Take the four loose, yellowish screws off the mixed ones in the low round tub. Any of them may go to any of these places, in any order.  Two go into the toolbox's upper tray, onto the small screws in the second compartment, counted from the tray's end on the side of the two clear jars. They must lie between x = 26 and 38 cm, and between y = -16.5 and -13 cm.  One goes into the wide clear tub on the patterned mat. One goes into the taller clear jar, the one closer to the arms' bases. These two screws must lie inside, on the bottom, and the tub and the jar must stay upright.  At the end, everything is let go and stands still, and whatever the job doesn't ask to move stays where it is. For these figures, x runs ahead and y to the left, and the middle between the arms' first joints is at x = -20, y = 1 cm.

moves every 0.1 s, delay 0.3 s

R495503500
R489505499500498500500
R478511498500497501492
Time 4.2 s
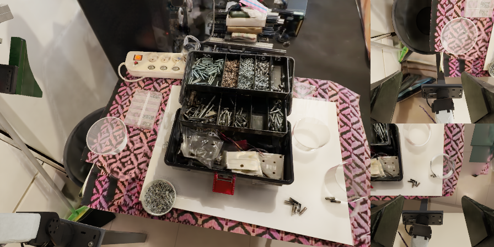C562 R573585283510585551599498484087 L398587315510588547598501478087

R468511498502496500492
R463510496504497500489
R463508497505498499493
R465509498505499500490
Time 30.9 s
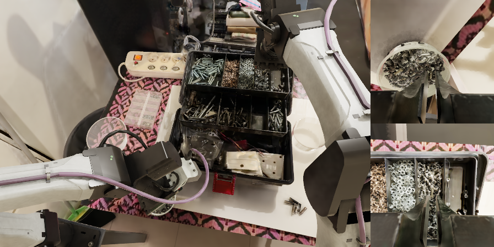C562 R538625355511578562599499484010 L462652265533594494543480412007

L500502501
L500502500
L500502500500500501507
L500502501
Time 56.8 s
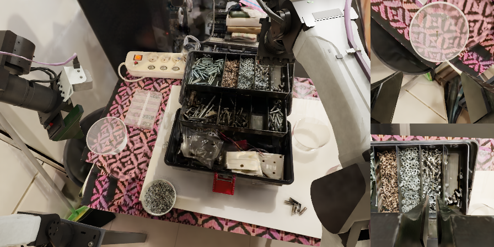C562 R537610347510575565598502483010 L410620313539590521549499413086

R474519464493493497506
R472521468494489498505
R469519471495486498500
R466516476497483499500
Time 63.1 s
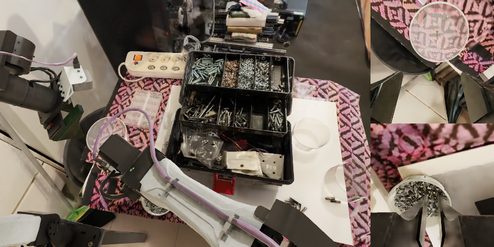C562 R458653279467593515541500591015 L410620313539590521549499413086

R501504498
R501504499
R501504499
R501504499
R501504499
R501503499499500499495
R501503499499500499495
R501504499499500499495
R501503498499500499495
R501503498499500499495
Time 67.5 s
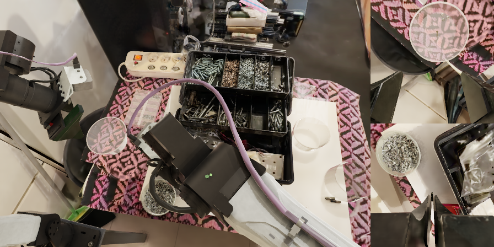C562 R484626281460585533559497580004 L410620313539590521549499413087

R554489498503514498500
R554490497503513498500
R555491497502513498500
R554492497502512498500
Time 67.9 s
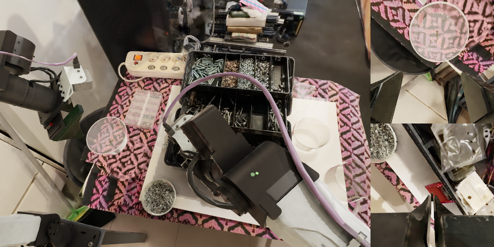C562 R499626281465586537570497572004 L410620313539590521549499413087

R552492495502511498500
R551493494502510498500
R549493493502509498500
R547493492501509499500
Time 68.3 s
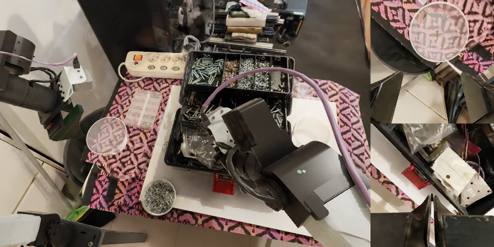C562 R515626283473587542580496560004 L410620313539590521549499413087

R546494491501508499500
R546494491501508499500
R545494490501508499500
R544494490501507499500
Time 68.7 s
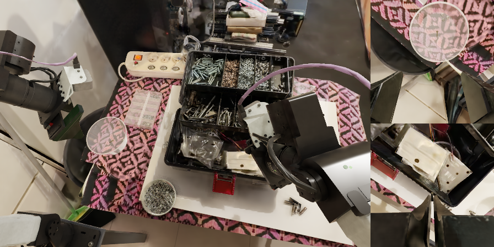C562 R530626284481588544587495549004 L410620313539590521549499413087

R543494490501507499500
R542495490501507499500
R541495491501507499500
R540495492500507499500
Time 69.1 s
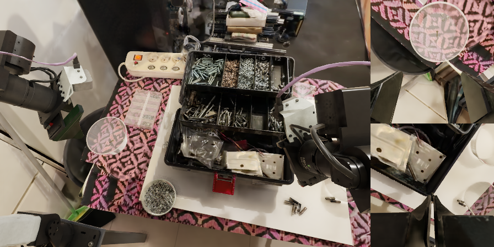C562 R546626284487589545592494538004 L410620313539590521549499413087

R540496493500507499500
R540496495500507499500
R541492498501507499500
R527488500502504499500
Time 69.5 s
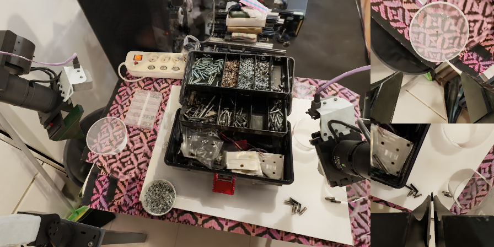C562 R560628283493590544596494528004 L410620313539590521549499413087

R523491501502503500500
R520495500500502500500
R522497499499503501500
R517494499
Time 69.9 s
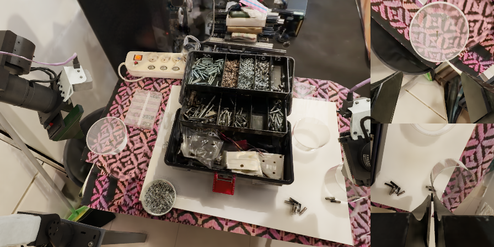C562 R571629283496591542598495520004 L410620313539590521549499413087

R511494499501500500500
R508495500501499501500
R509496500500500501500
R509496500500500501500
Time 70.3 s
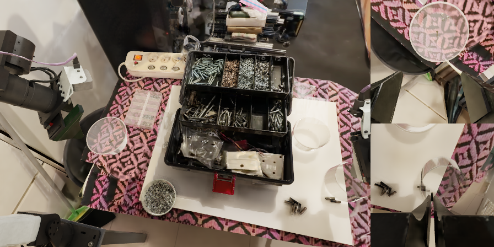C562 R576633283496592539598498517004 L410620313539590521549499413087

R508494500500500500500
R507493500501500500500
R507494499501500501500
R507494499501501501500
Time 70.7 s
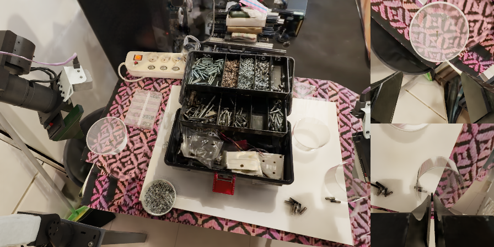C562 R579636283494593535598500517004 L410620313539590521549499413087

R506492499
R503489500
R502488500
R502487500
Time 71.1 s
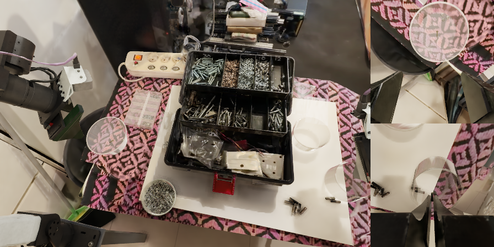C562 R580638283492594533599502517004 L410620313539590521549499413087

R502487500
R502487500
R502489500
R501491498
R499493497
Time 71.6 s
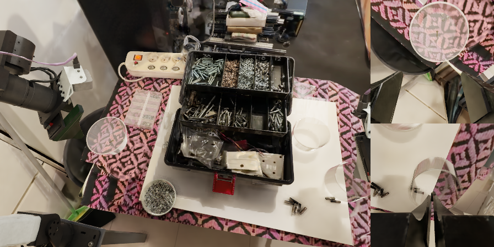C562 R581637284492594535599502517004 L410620313539590521549499413087

R499493497
R499494499
R500497500
hold
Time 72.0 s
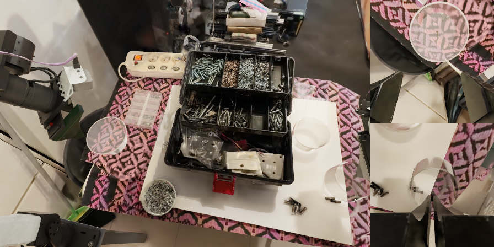C562 R581635283493593535599502517004 L410620313539590521549499413087

hold
hold
R501506500
R501510500
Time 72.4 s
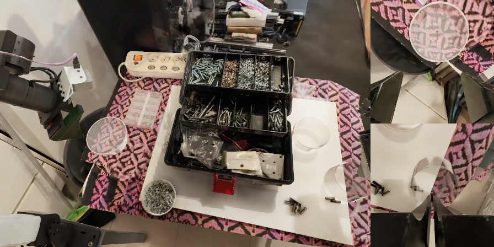C562 R581634283493593536599501517004 L410620313539590521549499413087

R501522500
R501533499
R501533499
R503531503
R504530506
R503532505
R502532504
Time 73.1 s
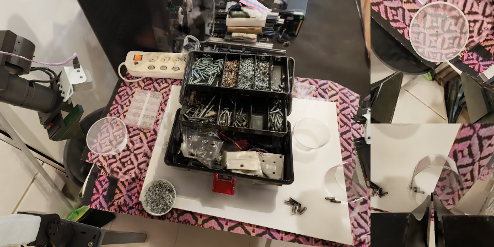C562 R580640281492593535599502516004 L410620313539590521549499413087

R502526504
R502524503
R501523502
R501525501
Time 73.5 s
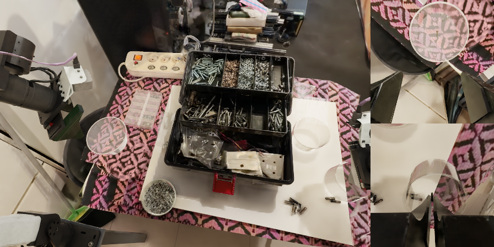C562 R581645282493593536599501517004 L410620313539590521549499413087

R500526501
R500526501
R500523500
R500520500
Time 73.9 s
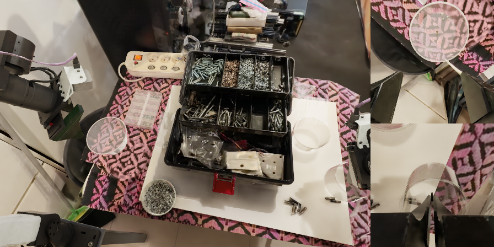C562 R581648283493593537599500517004 L410620313539590521549499413087

R500518500
R499517499
R499517498
R498517498
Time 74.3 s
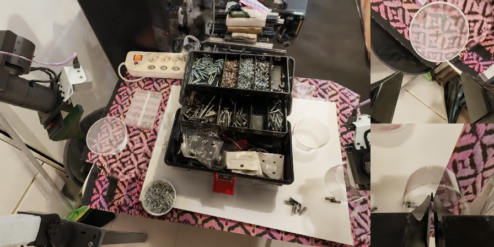C562 R581649283494593537599500517004 L410620313539590521549499413087

R499514498
R500507500
R501502501
hold
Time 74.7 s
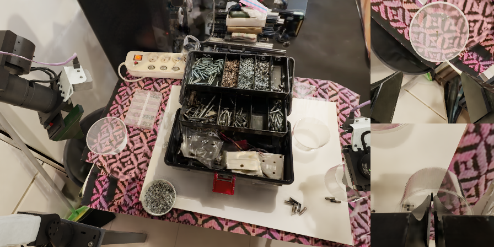C562 R581653282492593535599502517004 L410620313539590521549499413087

hold
hold
R499500499499500500514
R499500499499500500506
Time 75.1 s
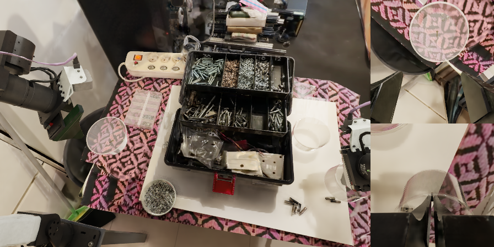C562 R581654283493593536599501517004 L410620313539590521549499413087

hold
hold
hold
hold
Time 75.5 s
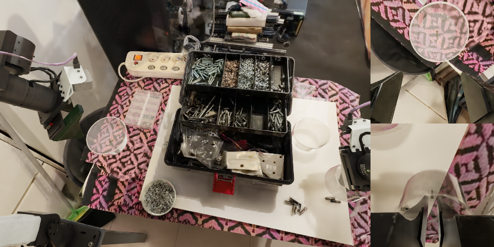C562 R581654283493593536599501517010 L410620313539590521549499413087

hold
R500494499
R500488499
R500475500
R501462501
R502451503
R501447500
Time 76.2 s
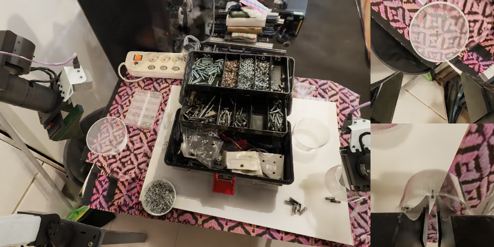C562 R581653282492593535599502517010 L410620313539590521549499413087

R498446494502500499518
R496446490503500500518
R494449483506500501540
R493450478510500502540
